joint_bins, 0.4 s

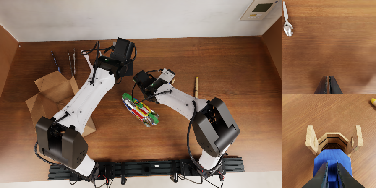R joints 37 113 75 -37 45 70, 395 -103 89, 56 -46 -69, -63 -77 0, 11. L joints -25 104 91 -45 -15 -20, 442 103 188, 55 2 -84, 2 -100 -1, 4. Camera 67 31 793, 36 -2 -93, -3 -100 0

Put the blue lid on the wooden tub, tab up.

125 125 124 133 124 122 11 128 127 126 129 128 129 11
